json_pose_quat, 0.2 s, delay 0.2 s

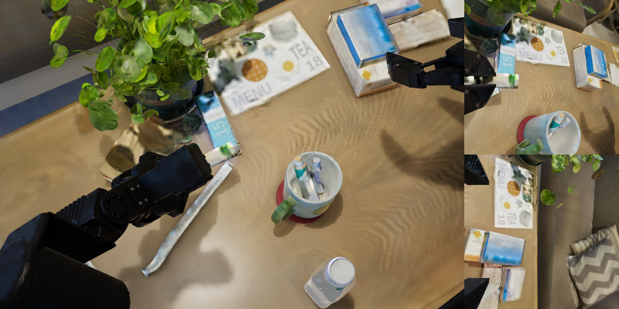R 429 -385 222, 76 2 -64, 3 -100 0, 108. L 438 -27 136, 27 -66 -71, -95 -4 -32, 12. Camera 161 68 882, 33 -18 -92, -48 -88 0
{"right": {"position": [0.429, -0.385, 0.222], "rotation": [0.007, -0.907, -0.011, -0.422], "gripper": 0.108}, "left": {"position": [0.438, -0.027, 0.136], "rotation": [0.133, 0.625, -0.680, 0.360], "gripper": 0.012}}

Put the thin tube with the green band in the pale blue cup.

{"right": {"gripper": 0.107}, "left": {"position": [0.417, -0.049, 0.162], "rotation": [0.088, 0.522, -0.785, 0.320], "gripper": 0.009}}
